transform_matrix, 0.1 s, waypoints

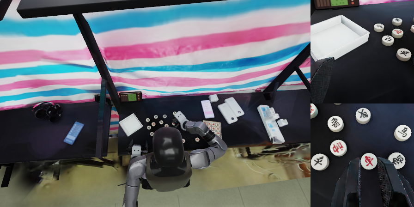R 278 -90 73, 53 43 -73, 63 -78 0, 16. L 164 147 79, 95 -13 -29, -15 -99 -3, 82. Camera -112 50 1071, 47 -1 -88, -6 -100 -2
right matrix: 0.574 0.626 0.528 0.278 0.458 -0.780 0.426 -0.090 0.679 -0.003 -0.734 0.073; gripper: 0.016
left matrix: 0.286 -0.150 0.947 0.164 -0.073 -0.988 -0.134 0.147 0.956 -0.031 -0.293 0.079; gripper: 0.082

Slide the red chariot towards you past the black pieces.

right matrix: 0.613 0.626 0.483 0.291 0.481 -0.780 0.400 -0.081 0.627 -0.013 -0.779 0.057; gripper: 0.015
left matrix: 0.286 -0.150 0.946 0.164 -0.074 -0.988 -0.134 0.147 0.955 -0.031 -0.294 0.079
